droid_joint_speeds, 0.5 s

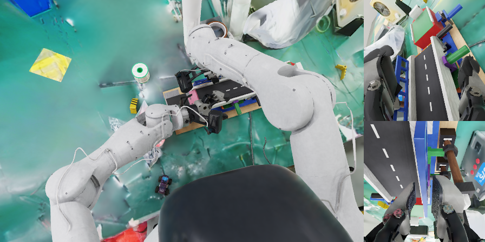R joints 25 -90 -66 -56 9 -52 45, 519 -179 161, -3 -20 -98, 100 7 -5, 19. L joints 26 -75 -1 -73 86 -11 22, 395 -184 195, 4 -97 -22, -71 13 -70, 70. Camera 193 25 1044, 21 -5 -98, -25 -97 0

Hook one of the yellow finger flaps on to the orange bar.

[0.28, 0.08, 0.18, -0.14, 0.21, -0.09, 0.35, 0.85, -0.01, 0.00, 0.00, -0.01, 0.00, -0.01, -0.01, 0.42]
